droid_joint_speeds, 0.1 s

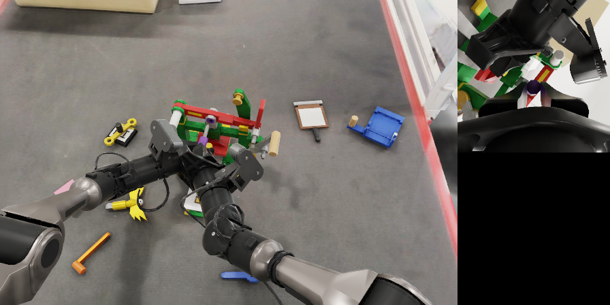R joints 50 115 -73 68 -36 10, 440 33 172, 91 29 -30, 10 54 84, 16. L joints -14 129 -75 64 -48 -41, 494 31 104, 53 -81 -26, 84 55 0, 15. Camera 22 -23 795, 56 0 -83, 1 -100 0

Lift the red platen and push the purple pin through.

[-0.11, 0.02, 0.01, -0.15, 0.05, 0.13, 1.00, -0.01, 0.02, -0.02, 0.04, 0.02, -0.03, 1.00]
